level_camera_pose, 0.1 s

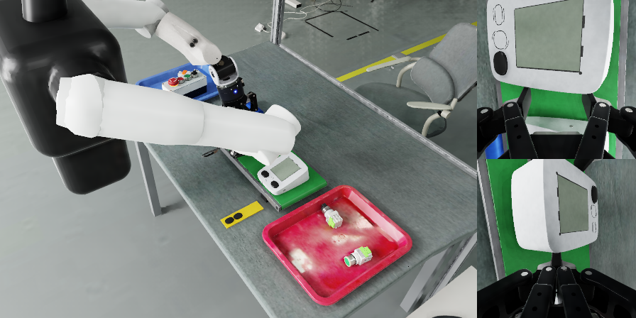R 50 781 869, 39 79 48, 73 -58 36, 0. L 11 799 983, 27 95 -14, -85 17 -50, 62. Camera 870, 0 69 72, 100 0 0
R513695467539579548573442536000 L503700496527595486415517450062

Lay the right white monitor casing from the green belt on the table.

R511695468537579549573443537000 L504699494528595484415517450062
